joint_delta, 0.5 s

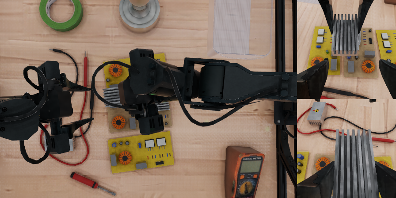R joints -5 104 74 -18 -9 -11, 21 24 143, -9 67 -73, 99 14 0, 44. L joints -5 70 46 -19 -9 -11, -1 110 175, 10 -73 -68, -99 -14 1, 62. Camera -4 -11 704, 3 -4 -100, 1 -100 4

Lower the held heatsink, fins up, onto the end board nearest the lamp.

R500501501500500500456 L528507504505520524501
